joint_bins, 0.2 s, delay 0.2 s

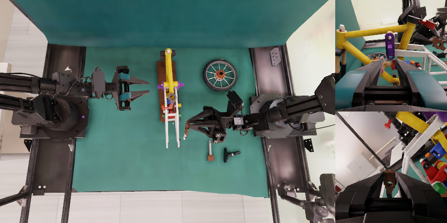R joints 14 5 63 13 -76 35, -59 -69 197, -3 99 11, 77 10 -63, 19. L joints 17 -12 64 18 -55 -3, 65 89 228, 5 -100 3, -99 -6 -14, 21. Camera -150 25 793, 22 -2 -97, 0 -100 2

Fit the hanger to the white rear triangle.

137 134 127 137 127 108 0 128 128 128 128 128 128 87
